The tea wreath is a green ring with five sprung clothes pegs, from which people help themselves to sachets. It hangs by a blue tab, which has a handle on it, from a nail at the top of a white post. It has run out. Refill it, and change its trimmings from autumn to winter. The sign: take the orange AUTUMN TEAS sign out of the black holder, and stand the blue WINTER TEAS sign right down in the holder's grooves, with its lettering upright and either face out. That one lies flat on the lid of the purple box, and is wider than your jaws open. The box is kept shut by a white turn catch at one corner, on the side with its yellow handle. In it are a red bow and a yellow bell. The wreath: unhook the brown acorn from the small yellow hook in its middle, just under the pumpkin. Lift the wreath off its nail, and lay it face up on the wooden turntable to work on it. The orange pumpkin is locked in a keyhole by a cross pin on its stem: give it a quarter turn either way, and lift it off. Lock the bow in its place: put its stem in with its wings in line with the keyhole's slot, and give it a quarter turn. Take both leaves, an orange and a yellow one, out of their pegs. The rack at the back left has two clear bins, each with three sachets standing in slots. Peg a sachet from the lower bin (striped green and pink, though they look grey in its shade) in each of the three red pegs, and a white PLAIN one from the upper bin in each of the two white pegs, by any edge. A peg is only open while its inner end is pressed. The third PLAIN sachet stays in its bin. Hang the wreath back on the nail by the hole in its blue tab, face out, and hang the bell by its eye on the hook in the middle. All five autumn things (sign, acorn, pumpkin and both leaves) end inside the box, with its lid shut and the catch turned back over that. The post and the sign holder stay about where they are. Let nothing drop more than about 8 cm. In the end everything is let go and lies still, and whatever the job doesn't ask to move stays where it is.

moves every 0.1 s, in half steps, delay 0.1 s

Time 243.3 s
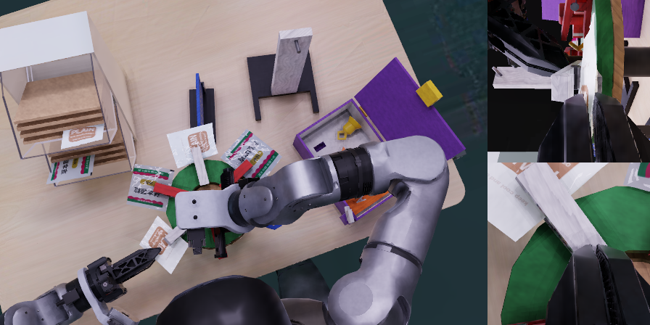C579 R484711268430571501491490599000e552670282 L473715262587503549497600499002e433692202

R510512493496498495500 L503498502
R512514491498498493500
R512514491498498493500
R512514491498498493500
R510514493498498493500
R510512493498498493500 L502502501
R510512493498498493500 L502504501
R510490497496498495500 L502504501
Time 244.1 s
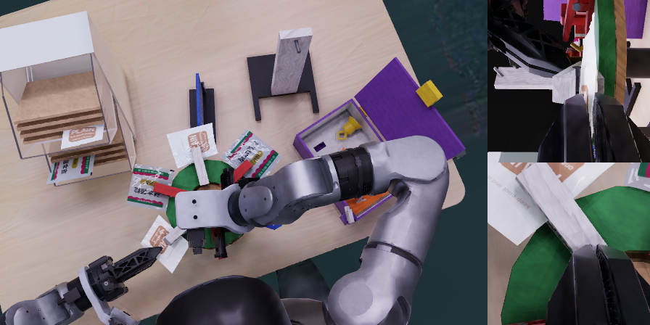C579 R484711268430572501491490599000e552669282 L473715262587502549498600499002e433693203

R508468503496500495500
R524468498496488495500
R533476493497478498500
R552492485501466498500 L500502500499500502519
R559498480502458501500 L500502500499500502519
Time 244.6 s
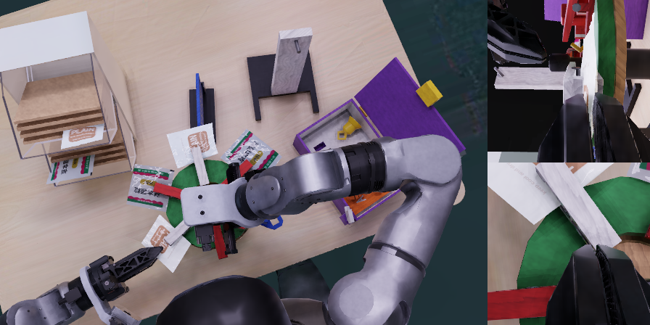C579 R489706268433574493483493598000e555664281 L473715262587502549499600499004e433693202

R560504478502456501500 L481500478500500500514
R554504479503456502500 L463496456
R533522483502470501500 L448498450498496503500
R517542488502484501500 L445496460496492505500
R505536491500494500500 L449496491491480508500
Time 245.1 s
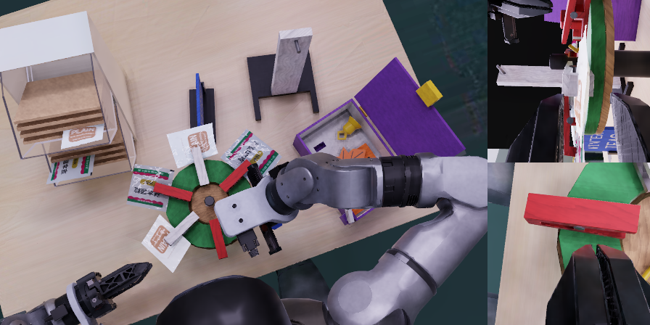C579 R500708266436573477458493591000e564662275 L468715256587502550499600497020e432689199

R502520497 L449498517484470511500
R489508491498508499500 L450494535481462511500
R475506480498516499500 L449492539480462510500
R466504476497522498500 L446492544478462509500
R465502480497524498500 L443490552478462506500
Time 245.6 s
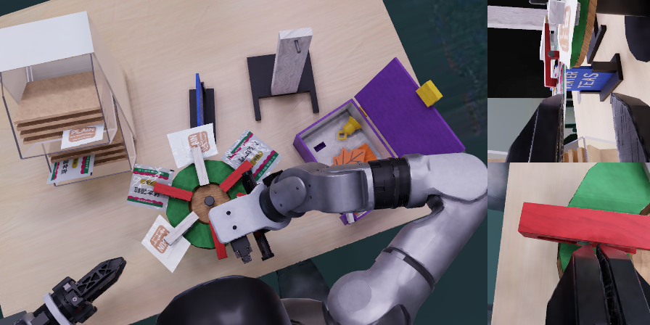C579 R496711264434573480462491592000e562666277 L457717259573516566493598483020e432685195

R464502488497526498500 L436492560476460504500
R464504495497526498500e454534520 L436492564476460502500
R478504499498518496500e469526511 L454494543484472498500
R478504506500518497500 L457494543482472497500
R475506513500522497500 L451498551478470499500
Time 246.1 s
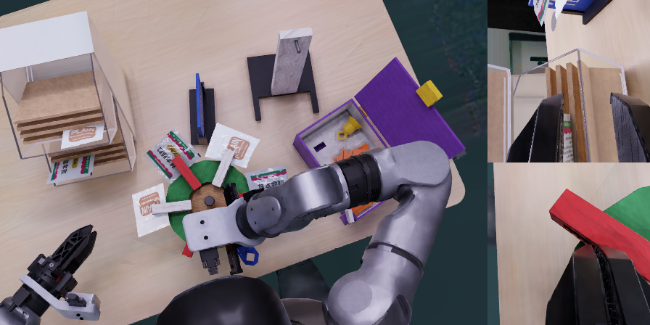C579 R488711261432573490477492597000e553672281 L445716270555530578498594466020e429681196

R478506509500516497500 L460494542483476499500
R494506505498508496500 L464494540481476498500
R503506502 L464496540476474502500
R510490503 L462490549472470504500
R515476504501496498500 L466492544469468504500
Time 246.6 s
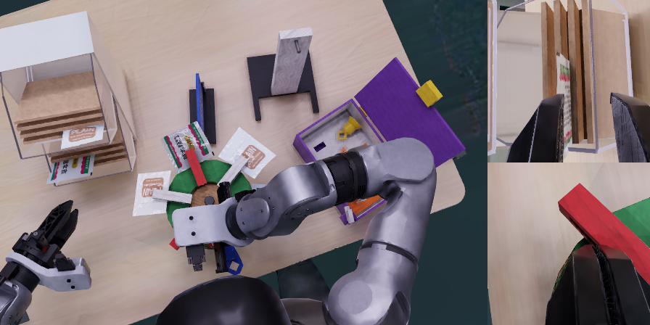C579 R485711262432573495485492599000e549673282 L437717279539543581505587452020e427679199

R513478503 L476494527478478503500
R506482502 L480494523478480503500
R504488508498500499500 L480492523479482504500
R505486514 L480490525481482505500
R504492511498504499500 L486494515486486505500
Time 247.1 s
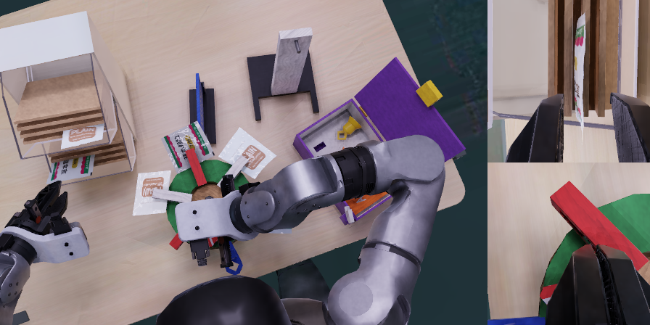C579 R486707264432573495483491598000e551669283 L433716286526558577512577438020e426677203

R501496511498504499500 L489498504492492504500
R500500513498506499500 L492496501
R499500514500506500500 L493492502
R499498514500506500500 L492490504
R499498514500506500500 L492490504
